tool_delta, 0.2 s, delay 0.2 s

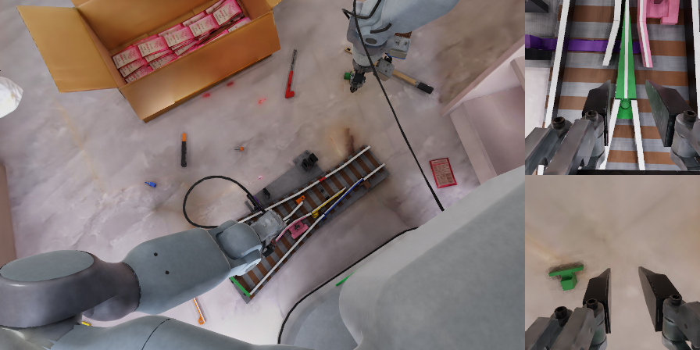R 270 1020 531, 4 100 -3, -31 -2 -95, 25. L 11 1019 93, 21 97 16, 63 -1 -77, 29. Camera 1089, 0 97 25, 100 0 0

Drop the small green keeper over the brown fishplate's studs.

R483463498502497492501 L500500500500500500499
